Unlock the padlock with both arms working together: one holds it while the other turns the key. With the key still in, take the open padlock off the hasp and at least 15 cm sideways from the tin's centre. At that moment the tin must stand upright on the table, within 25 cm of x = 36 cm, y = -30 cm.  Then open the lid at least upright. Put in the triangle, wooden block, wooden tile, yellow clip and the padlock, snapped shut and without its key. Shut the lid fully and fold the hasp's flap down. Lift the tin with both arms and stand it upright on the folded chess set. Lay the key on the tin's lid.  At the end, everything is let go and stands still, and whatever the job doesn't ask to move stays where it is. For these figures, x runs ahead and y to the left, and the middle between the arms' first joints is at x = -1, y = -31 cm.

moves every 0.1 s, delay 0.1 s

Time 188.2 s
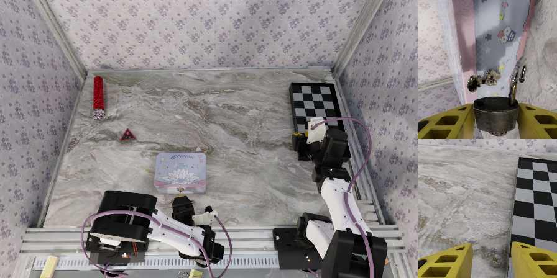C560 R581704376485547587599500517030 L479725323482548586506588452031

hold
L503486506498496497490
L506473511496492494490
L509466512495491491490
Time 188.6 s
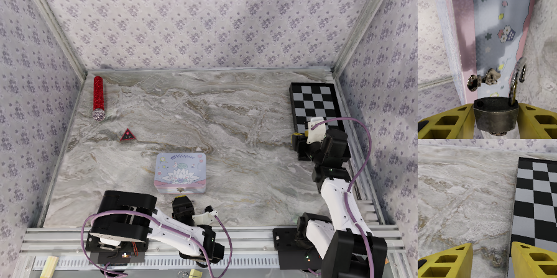C560 R581704376485547587599500517030 L480724323481549585507587451031

L509463517493488489490
L508466519492487489490
L509473522491485488490
L510479522490484487490
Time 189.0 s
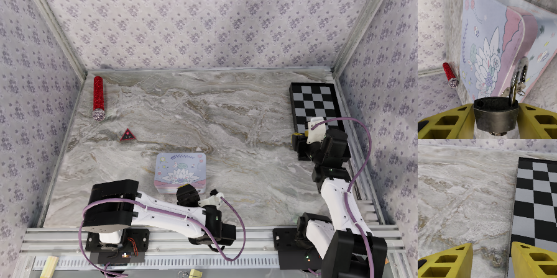C560 R581704376485547587599500517030 L484713328477557578526581448031

L512485521490484486490
L513489521490484485490
L515494521490484485490
L516498521489484485490
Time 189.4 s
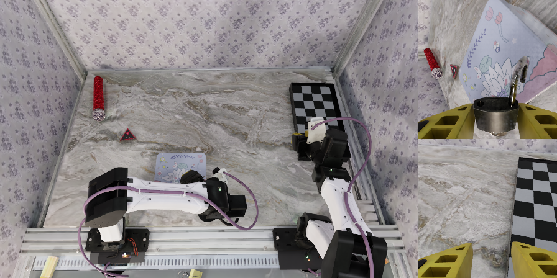C560 R581704376485547587599500517030 L487708335473567569546572448031

L517501521489484485490
L518503521489484485490
L519504521489484484490
L520504521490483483490
